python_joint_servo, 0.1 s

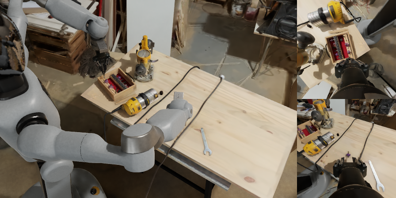R joints 45 49 -106 85 88 -27 -23, 593 -167 62, 30 42 -86, 81 -59 -1, 42. L joints 111 43 -55 -106 -40 26 58, 414 285 87, -2 -1 -100, -99 13 1, 11. Camera 71 -817 1185, 32 56 -76, 87 -50 0
right.servo_j([0.782, 0.857, -1.854, 1.492, 1.536, -0.475, -0.400])
right.gripper.move(0.042)
left.servo_j([1.933, 0.745, -0.966, -1.854, -0.706, 0.446, 1.010])
left.gripper.move(0.011)

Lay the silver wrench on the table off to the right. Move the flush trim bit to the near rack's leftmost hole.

right.servo_j([0.782, 0.857, -1.853, 1.493, 1.533, -0.476, -0.399])
left.servo_j([1.936, 0.745, -0.966, -1.857, -0.708, 0.448, 1.003])
left.gripper.move(0.000)
